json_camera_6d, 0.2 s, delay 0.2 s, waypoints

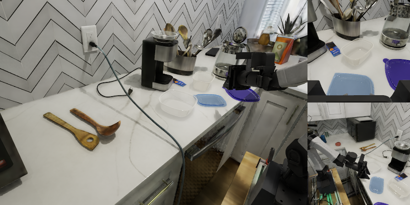R 341 -74 824, -20 -21 96, 98 -6 19, 40. Camera 482, 7 -84 -54
{"arm": {"position": [0.341, -0.074, 0.824], "rotation": [-0.015, -0.976, -0.215, 0.979, -0.058, 0.194], "gripper": 0.040}}

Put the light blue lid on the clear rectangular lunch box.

{"arm": {"position": [0.368, -0.037, 0.858], "rotation": [0.034, -0.988, -0.149, 0.994, 0.017, 0.111], "gripper": 0.043}}
